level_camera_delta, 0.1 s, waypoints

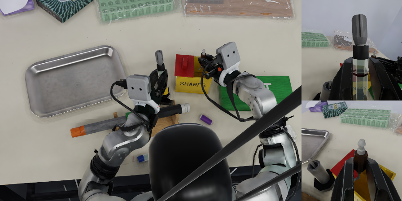R 145 744 545, -58 27 77, 81 10 58, 13. L 25 676 452, 36 -3 93, 88 -33 -35, 18. Camera 908, 0 87 48, 100 0 0

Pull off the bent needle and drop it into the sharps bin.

R510500518508505499487 L500500500500500500482
